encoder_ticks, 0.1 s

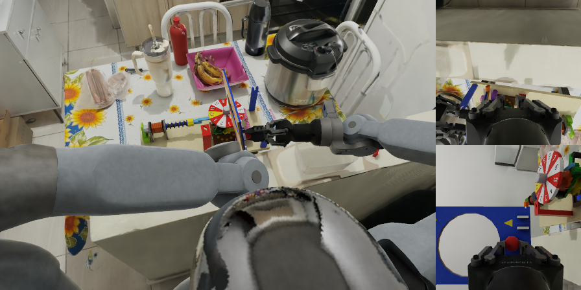R joints -99 -23 33 114 153 -32 -38, 411 -134 368, 31 94 -15, 0 -16 -99, 26. L joints 94 80 -95 -127 -31 16 49, 321 -63 360, 47 -16 -87, 2 99 -17, 21. Camera 4 48 1019, 51 -13 -85, -25 -97 0
925,1790,2419,3350,3792,1683,1613,26,3116,2954,967,602,1691,2225,2603,21

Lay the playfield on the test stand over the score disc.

738,1740,2510,3341,3776,1776,1568,0,3116,2954,967,602,1691,2225,2603,20
